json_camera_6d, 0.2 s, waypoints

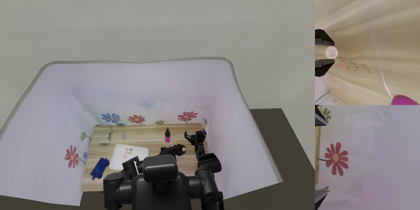R 262 175 1190, -3 -61 79, 100 -8 -2, 107. L 220 374 1390, 58 16 80, -2 -98 21, 27. Camera 1388, -2 -57 -82
{"right": {"position": [0.262, 0.175, 1.190], "rotation": [-0.076, -0.785, -0.615, 0.997, -0.081, -0.020], "gripper": 0.107}, "left": {"position": [0.220, 0.374, 1.390], "rotation": [-0.816, 0.143, 0.560, -0.024, -0.976, 0.215], "gripper": 0.027}}

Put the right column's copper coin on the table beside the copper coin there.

{"right": {"position": [0.261, 0.175, 1.190], "rotation": [-0.077, -0.785, -0.614, 0.996, -0.083, -0.019], "gripper": 0.107}, "left": {"position": [0.221, 0.373, 1.389], "rotation": [-0.815, 0.138, 0.563, -0.017, -0.977, 0.214], "gripper": 0.037}}
